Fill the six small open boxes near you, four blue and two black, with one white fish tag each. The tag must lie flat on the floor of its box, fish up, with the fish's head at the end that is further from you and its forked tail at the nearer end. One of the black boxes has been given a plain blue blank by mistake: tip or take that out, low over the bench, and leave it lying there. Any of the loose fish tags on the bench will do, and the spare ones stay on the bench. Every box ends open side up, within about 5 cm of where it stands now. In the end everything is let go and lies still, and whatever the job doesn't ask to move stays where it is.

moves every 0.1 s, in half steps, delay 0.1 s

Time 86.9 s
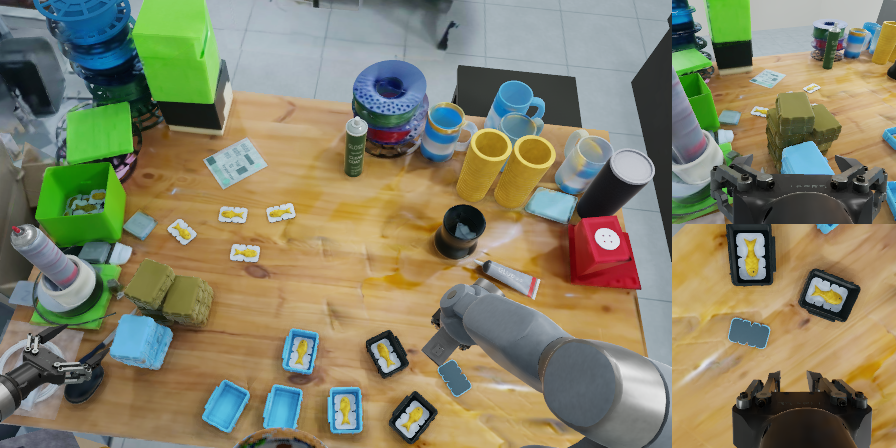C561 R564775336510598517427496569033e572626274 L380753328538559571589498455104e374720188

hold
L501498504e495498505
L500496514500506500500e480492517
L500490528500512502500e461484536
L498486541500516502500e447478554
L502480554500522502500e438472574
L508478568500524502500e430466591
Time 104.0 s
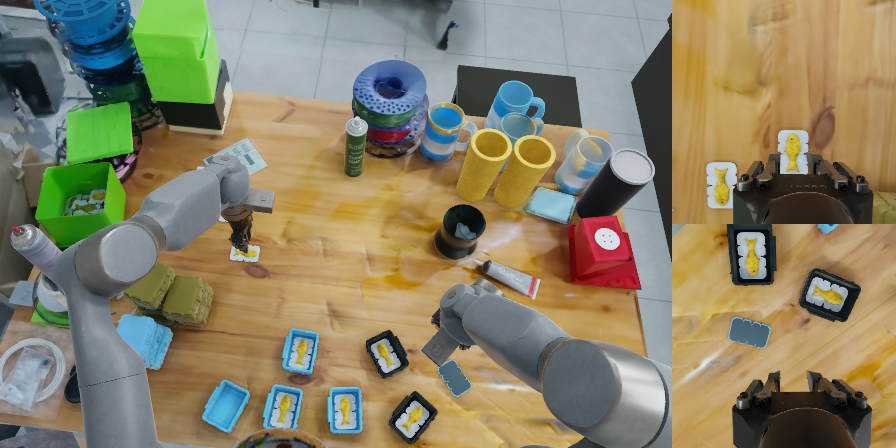C561 R564775336511598517427496568033e572626274 L446796400500600500492500400034e415674329

L496504501
L498504500
L498504500
L496504501
L496504501
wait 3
L498508498
L500516498
L500522498
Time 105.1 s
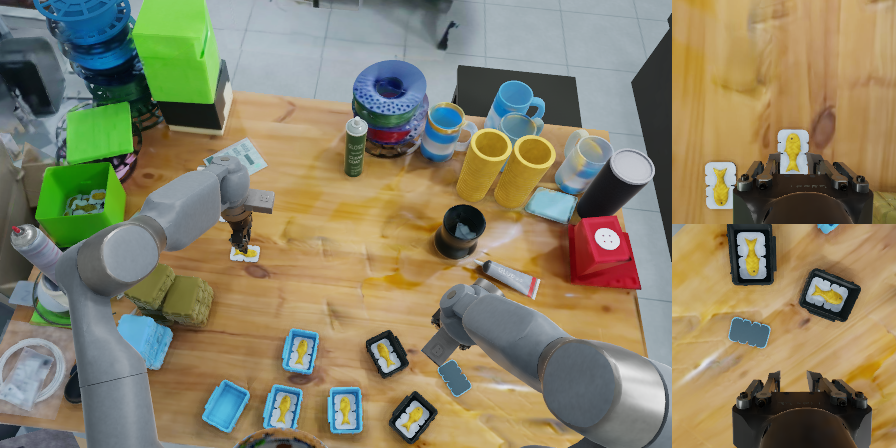C561 R564775336511598517427496568033e572626274 L446797400500600500492500400034e415675329

L500522498
L500522500
L500520500
L500518500
L500516502
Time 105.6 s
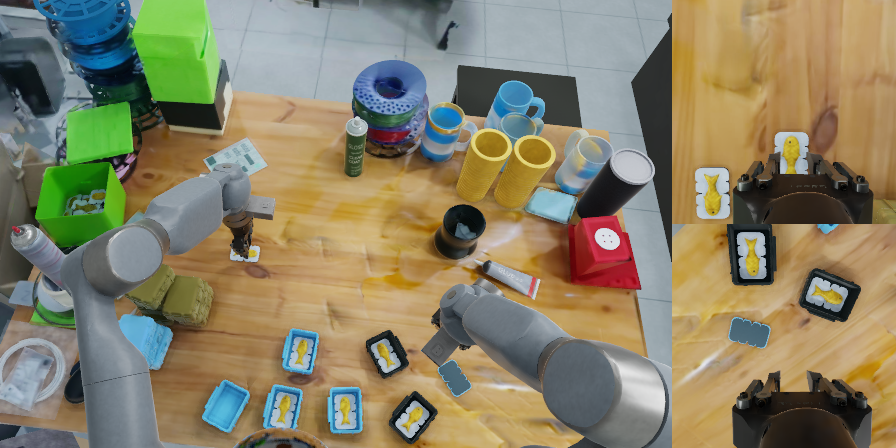C561 R564775336511598517427496568033e572626274 L446803399500600500492500400034e415678330

L500512502
L500508502
L501502504502500500466e490508499
L502502502502500500466e490506499
L502502498500498498478
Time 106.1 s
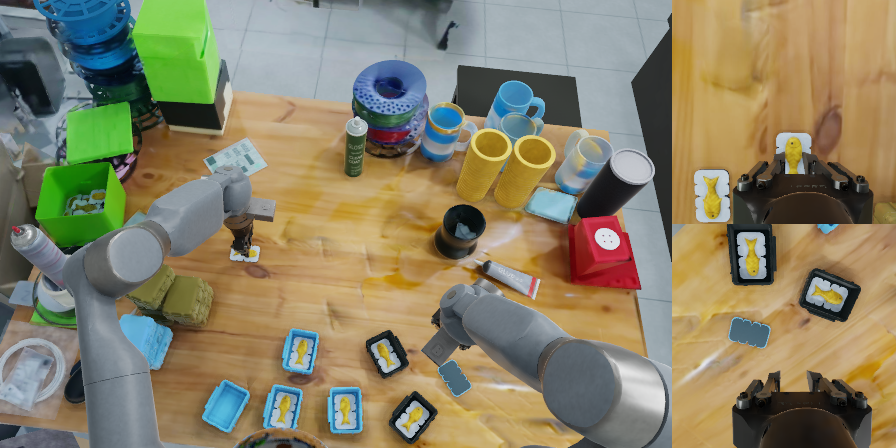C561 R564775336511598517427496568033e572626274 L445805400500600500492500400022e415679330

L502502498500500500481
L502502498500500500481
L502502498500500500481
L502496498
L502490498
L502478498
L500470502
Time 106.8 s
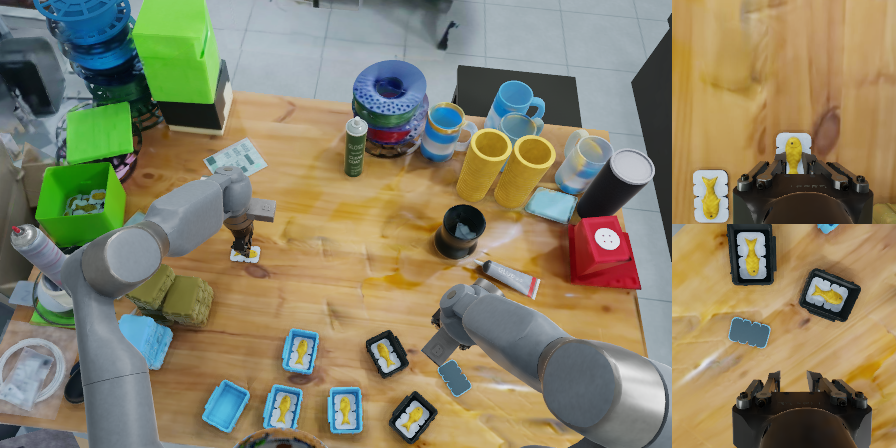C561 R564775336511598517427496568033e572626274 L446804399500600500492500400021e414679330

L498468502
L498468500
L498478500
L498492502
hold
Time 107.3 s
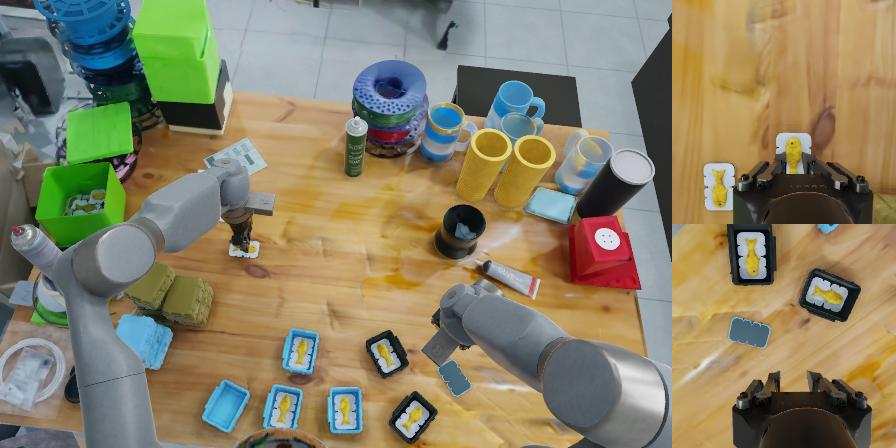C561 R564775336511598517427496568033e572626274 L446798400500600501492501400021e413675329

hold
L502498498500500498490e498500500
L513498494499498494490e498494498
L529498488501496490490e495488495
L540494484504496487490e493480491
L551492473504494483490e490474489
L557490464503490481490e490468485
